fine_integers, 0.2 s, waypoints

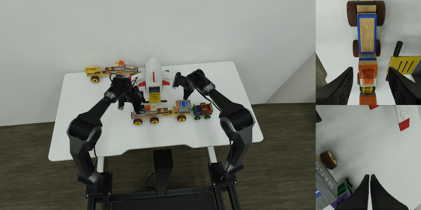R 421 -177 173, 38 -3 -92, 84 -42 36, 2. L 344 69 160, 5 -34 -94, 100 3 4, 50. Camera -145 19 1007, 50 -3 -87, -7 -100 -1
42121,-17713,17308,24217,15439,4627,208,34380,6921,16043,19885,20457,-3075,4977

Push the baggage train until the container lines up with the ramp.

42121,-17713,17308,24256,15427,4640,104,34146,5831,14334,20038,20568,-3580,4984
